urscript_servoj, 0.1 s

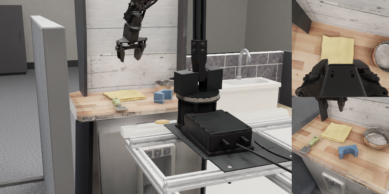R joints 10 3 25 1 43 -2, 325 70 130, 37 5 -93, 23 -97 4, 45. Camera -677 332 273, 92 -29 -25, -30 -95 0
servoj([0.1664, 0.0529, 0.4437, 0.0221, 0.7506, -0.0269])
rq_move(31)

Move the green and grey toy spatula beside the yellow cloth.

servoj([0.2767, 0.0940, 0.5068, 0.0094, 0.7963, 0.1799])
rq_move(37)
